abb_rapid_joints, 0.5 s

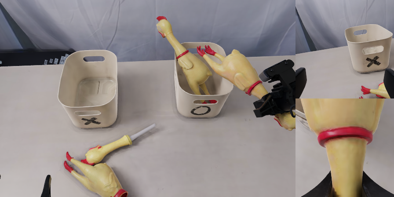R joints -14 91 -63 27 48 -56, 372 -309 187, 50 22 -84, 44 -90 2, 21. L joints 0 1 1 -17 13 26, 182 290 199, 100 -4 -8, -5 -98 -17, 100. Camera -14 28 727, 61 -3 -79, -5 -100 0
T_ROB_R: MoveAbsJ [-13.6,90.6,-63.5,27.3,47.9,-55.8], vmax, fine, tool0;
T_ROB_R: g_MoveTo 20.9;
T_ROB_L: MoveAbsJ [-0.2,0.6,0.7,-16.7,13.1,26.3], vmax, fine, tool0;
T_ROB_L: g_MoveTo 99.6;

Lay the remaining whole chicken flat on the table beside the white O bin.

T_ROB_R: MoveAbsJ [-17.5,98.9,-66.0,25.5,35.8,-44.7], vmax, fine, tool0;
T_ROB_R: g_MoveTo 0.0;
